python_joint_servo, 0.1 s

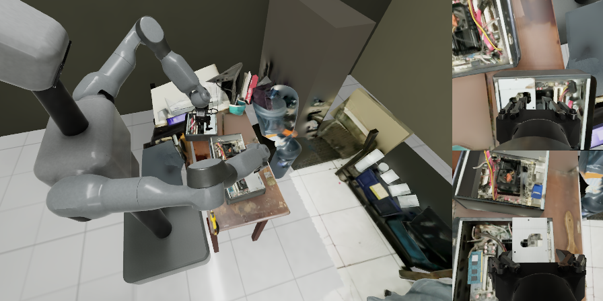R joints 37 74 -107 65 65 -16 -40, 602 -18 62, 9 30 -95, 99 5 10, 89. L joints -59 -53 134 -100 -34 19 37, 425 352 65, 2 14 -99, -97 25 1, 33. Camera 325 -527 1024, 16 57 -81, 96 -27 0
right.servo_j([0.654, 1.300, -1.866, 1.131, 1.138, -0.287, -0.701])
right.gripper.move(0.089)
left.servo_j([-1.038, -0.925, 2.333, -1.742, -0.591, 0.328, 0.641])
left.gripper.move(0.033)

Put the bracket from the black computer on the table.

right.servo_j([0.638, 1.320, -1.863, 1.080, 1.140, -0.277, -0.733])
left.servo_j([-1.026, -0.929, 2.329, -1.736, -0.590, 0.331, 0.633])
left.gripper.move(0.034)
